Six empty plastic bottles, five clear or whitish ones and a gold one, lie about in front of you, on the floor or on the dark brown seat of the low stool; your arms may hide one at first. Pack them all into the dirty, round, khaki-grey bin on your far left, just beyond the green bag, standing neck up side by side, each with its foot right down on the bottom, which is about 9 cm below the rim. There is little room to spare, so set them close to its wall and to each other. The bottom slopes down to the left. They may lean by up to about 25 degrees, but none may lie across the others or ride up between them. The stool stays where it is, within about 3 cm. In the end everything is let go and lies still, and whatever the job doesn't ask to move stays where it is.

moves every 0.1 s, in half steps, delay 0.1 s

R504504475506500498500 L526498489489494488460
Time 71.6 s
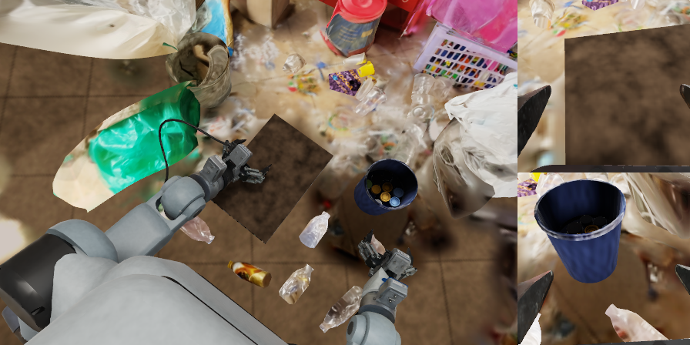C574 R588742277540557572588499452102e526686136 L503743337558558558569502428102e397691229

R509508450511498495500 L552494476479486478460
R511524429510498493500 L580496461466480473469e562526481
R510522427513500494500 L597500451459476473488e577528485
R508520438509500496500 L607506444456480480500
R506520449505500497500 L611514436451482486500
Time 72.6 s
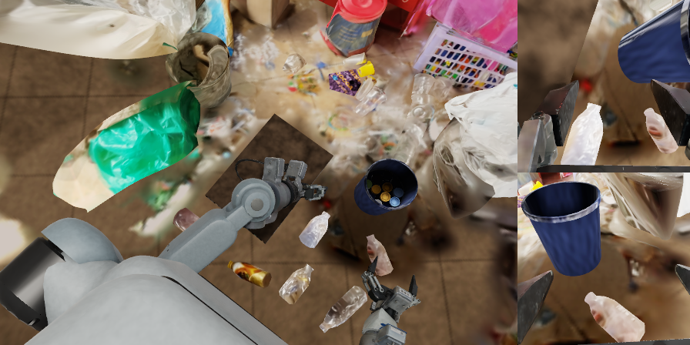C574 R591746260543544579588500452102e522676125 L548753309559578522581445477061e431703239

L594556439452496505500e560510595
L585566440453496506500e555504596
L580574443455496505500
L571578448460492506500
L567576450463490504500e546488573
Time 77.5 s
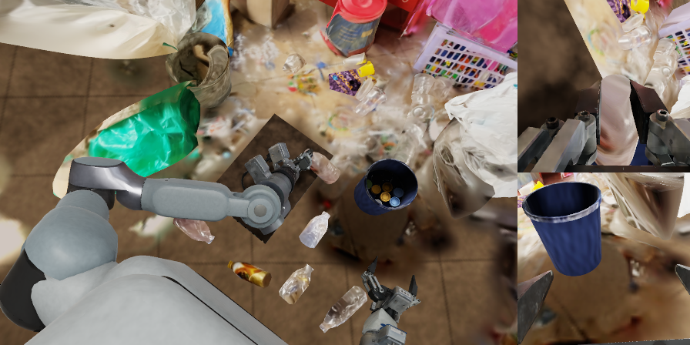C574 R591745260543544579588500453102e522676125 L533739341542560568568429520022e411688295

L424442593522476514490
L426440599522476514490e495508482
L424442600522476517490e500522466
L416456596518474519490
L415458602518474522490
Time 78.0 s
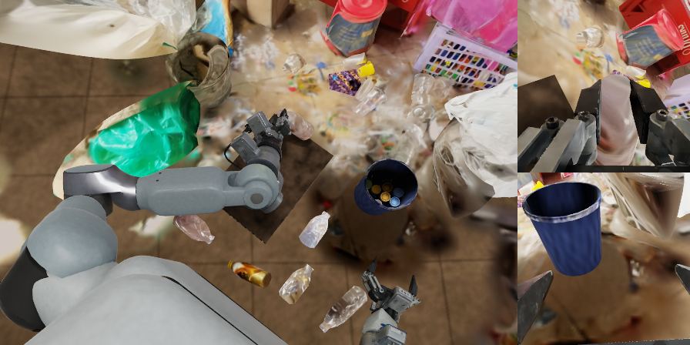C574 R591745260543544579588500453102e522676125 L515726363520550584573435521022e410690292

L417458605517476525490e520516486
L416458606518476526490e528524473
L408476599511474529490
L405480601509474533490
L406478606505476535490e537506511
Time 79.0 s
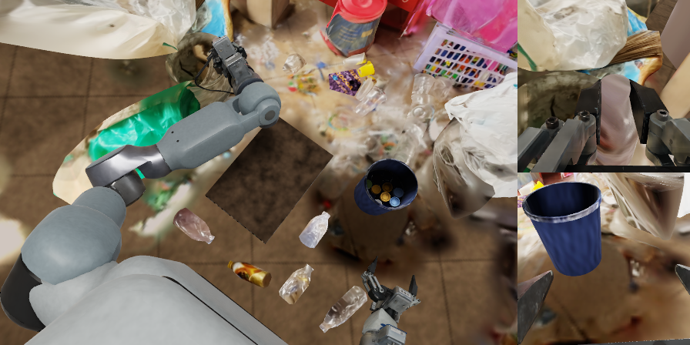C574 R591745260543544579588500453102e522676125 L467717414455538581584487553022e426690299

L440550533483486507490
L448550534497494502490
L456556528
L461556525e512510486
L465554523e521512485
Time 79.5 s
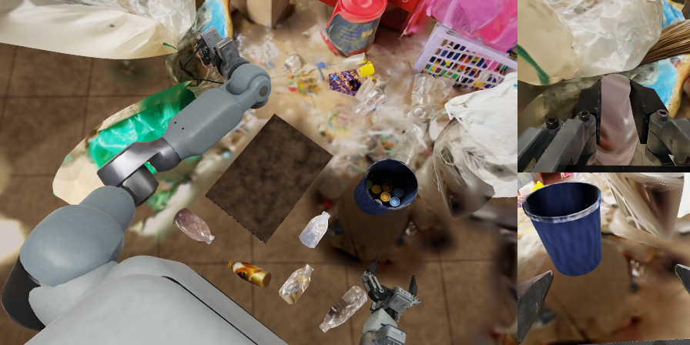C574 R591745260543544579588500453102e522676125 L455729422449541576581493558022e432690300

L470556516
L471550518
L475544520
L480540517
L480538514
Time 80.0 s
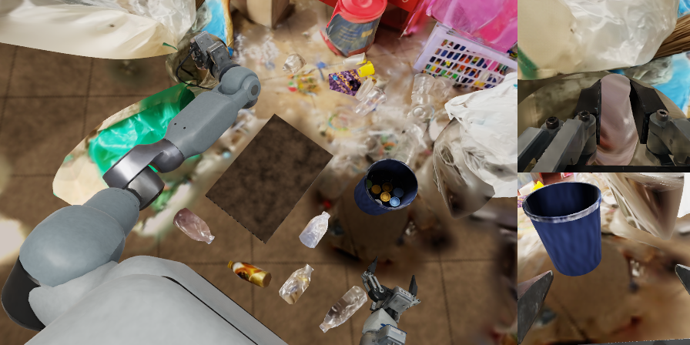C574 R591745260543544579588500453102e522676125 L449741427449542575581493558022e434691299

L489524508
L494508502
hold
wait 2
L496508512
L490516524
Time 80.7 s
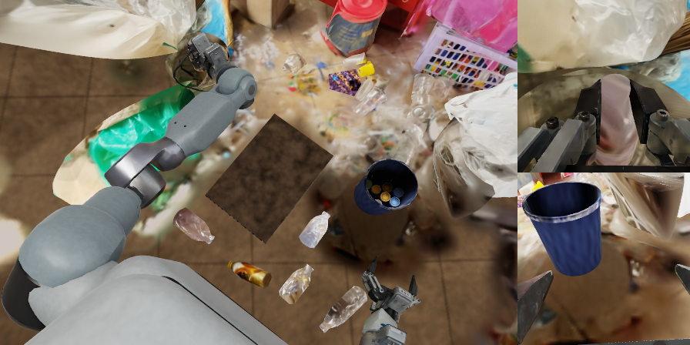C574 R591745260543544579588500453102e522676125 L448744428449542575581493559022e436690300

L482516527
L481516525
L485514520
L486516515
L493512507
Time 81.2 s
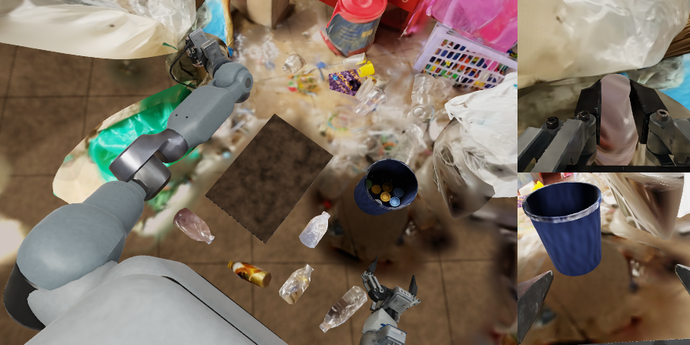C574 R591745260543544579588500453102e522676125 L444747435449542575581493558022e439688304

L497506502
hold
hold
hold
L500500500500500500522
L500500500500500500522
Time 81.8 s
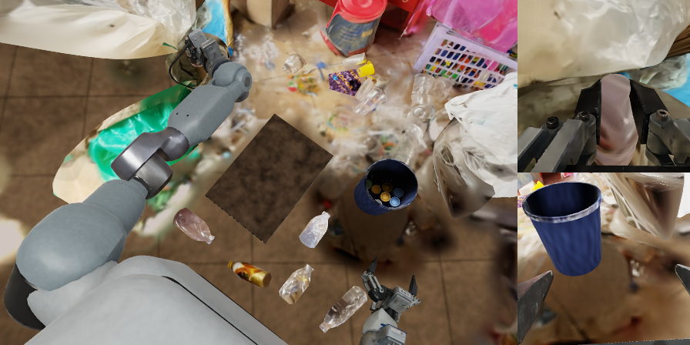C574 R591745260543544579588500453102e522676125 L444748435449542575581493559023e439687304

L510486483503506510519
L519472467507512520506
L540470435507530524500
L551468413505544524500
L562474390502556520500
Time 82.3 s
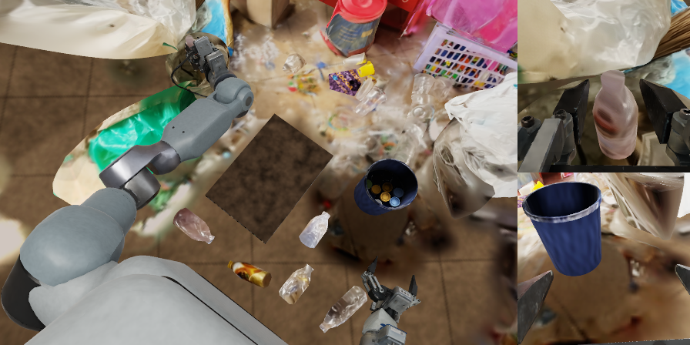C574 R591745260543544579588500453102e522676125 L449743427455533583588503547043e428690297

L572478383500564517500
L574486376496568515500
L572490373494568516500e362452443
L569494373493568515517e378438459
L565500371492566513517
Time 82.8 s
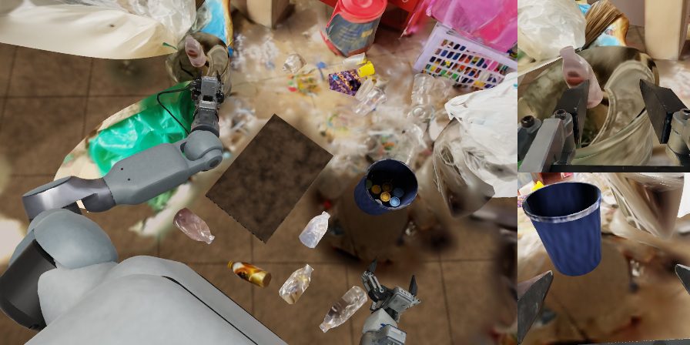C574 R591745260543544579588500453102e522676125 L468740394508532594597519485048e390683282

L560500374494566516512
L564506372494566516500
L561510371494566516500
L561512371495566518500
L558514374498564518500
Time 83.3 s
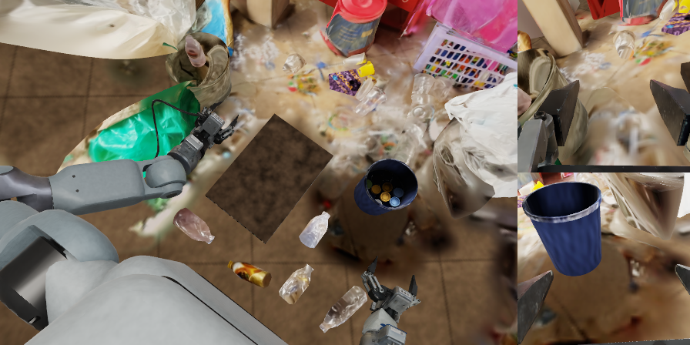C574 R591745260543544579588500453102e522676125 L482741366551539577572529437060e371664283

L556514375498564518500e481444525
L555516373499564520500
L553516377502562520500
L554516379504562519500
L555514383505562518500
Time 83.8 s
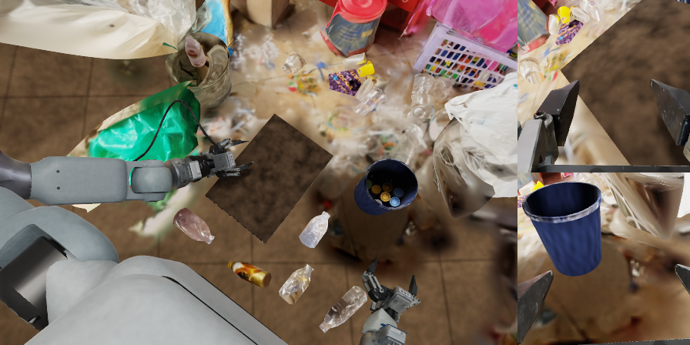C574 R591745260543544579588500453102e522676125 L499745330579552533513538409060e369652291

L555516383508562519500
L555516383510562517500
L556516382510560515500
L557518384513560515500
L556520382516560513500e549566507
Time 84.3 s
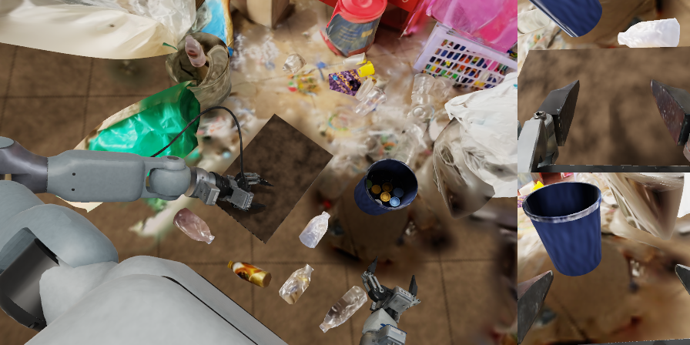C574 R591745260543544579588500453102e522676125 L512751299576565492455544422060e376659296

L557518384517560510500e560570509
L556522382517560510500
L556522385520560508500
L555526383522560507500
L552528383523560505500
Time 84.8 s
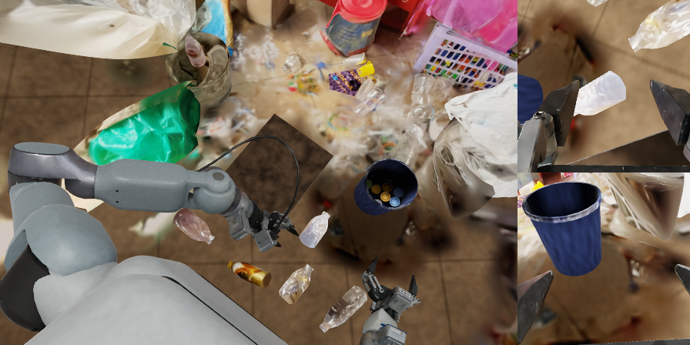C574 R591745260543544579588500453102e522676125 L525758268557575467419548467060e396676298

L552532383524560503500
L547536383526560502500
L545542383529558499500
L545544383529558496500e624546478
L536550389529556496500
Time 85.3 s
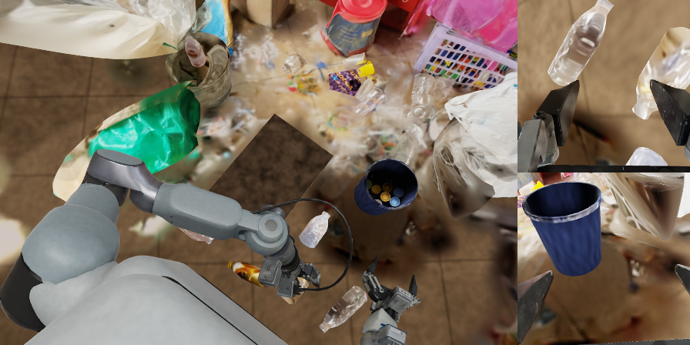C574 R591745260543544579588500453102e522676125 L538767238538584462417549526060e425689298

L533554398531552492500
L522554416531544492500
L512554430530538494500
L505548455525526494500
L500540468521518495500
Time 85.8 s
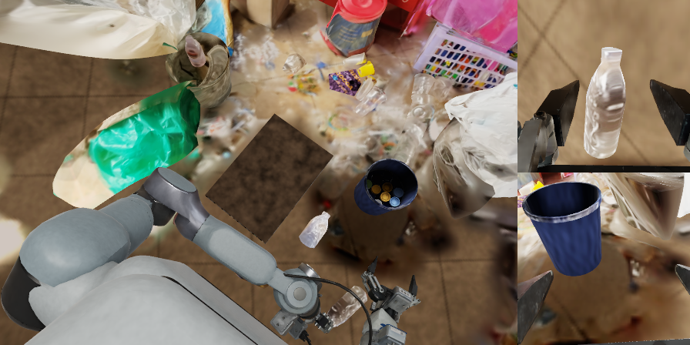C574 R591745260543544579588500453102e522676125 L545778218532591473438542566060e446695291

L495526486512508496500
L494510492
hold
hold
hold
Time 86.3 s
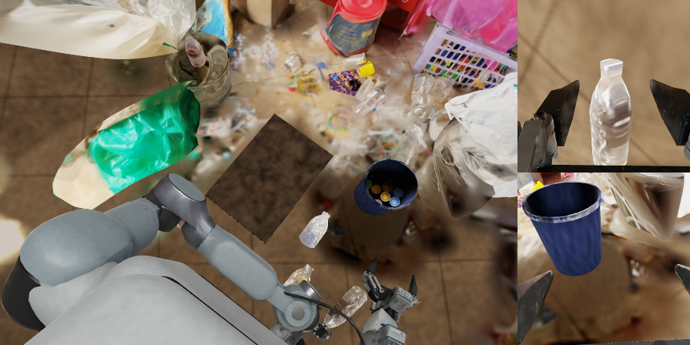C574 R591745260543544579588500453102e522676125 L545782216532592476441539571060e450696288

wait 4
L510520493500500500487
L519542489500502500487
L518548487501502502490
L513546494
L510536493
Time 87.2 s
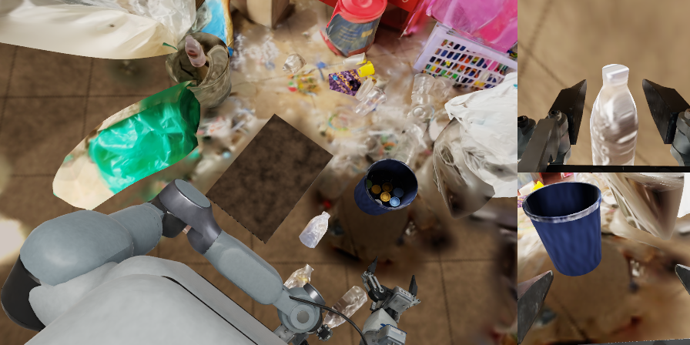C574 R591745260543544579588500453102e522676125 L548789214533592476442539571047e453697285

L508530494
L507522495
L505518497e499508481
L503510498500500500460e494508485
L502504496498498501460
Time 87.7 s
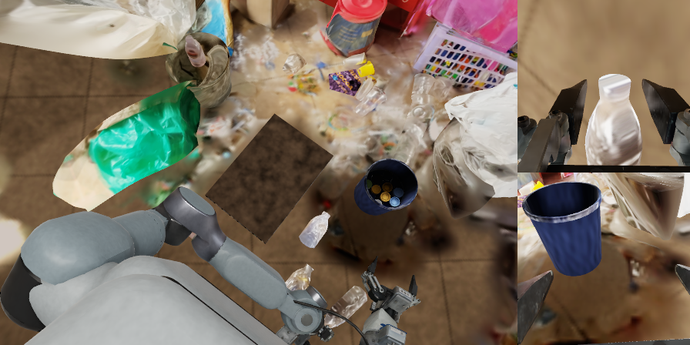C574 R591745260543544579588500453102e522676125 L549795213532592477441539571035e455698281

L503498498498500501466
L502498499500500500478
L502498499500500500479
L502500499500500500479
hold
hold
